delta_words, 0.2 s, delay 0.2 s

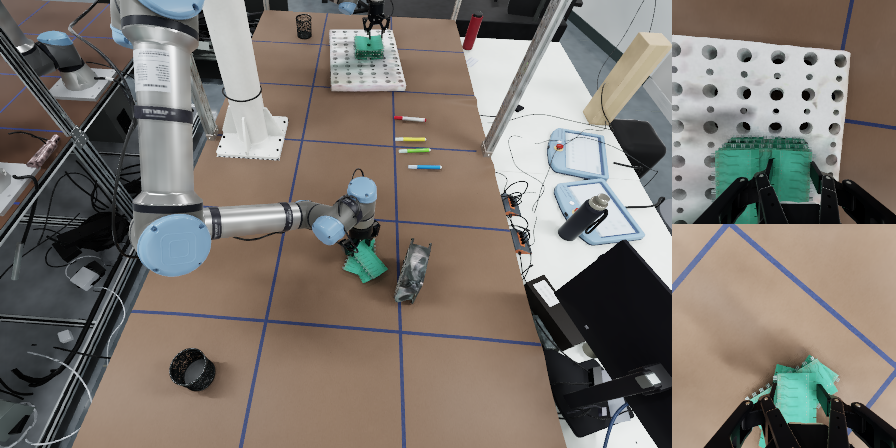R 91 979 590, 4 100 2, 82 -5 57, 65. L 221 908 1843, 7 99 -9, 100 -7 4, 60. Camera 1004, 1 82 58, 100 -1 0

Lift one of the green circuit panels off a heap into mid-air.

R right 0 tipaway 0 close 7 L right 0 tipaway 0 open 10
